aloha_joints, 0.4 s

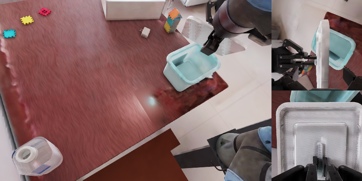R joints 125 -53 55 -86 -40 -97, 403 387 324, -50 58 -64, -77 -64 1, 13. L joints 116 -111 113 -104 -129 -17, 357 442 379, 41 -49 -77, -49 59 -64, 88. Camera 105 848 686, 38 -30 -88, -34 -93 17
[2.030, -1.931, 1.970, -1.818, -2.254, -0.300, 1.00, 2.176, -0.931, 0.968, -1.509, -0.702, -1.691, 0.15]

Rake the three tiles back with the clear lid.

[2.030, -1.931, 1.970, -1.818, -2.254, -0.300, 0.95, 2.187, -0.930, 0.946, -1.499, -0.701, -1.676, 0.00]
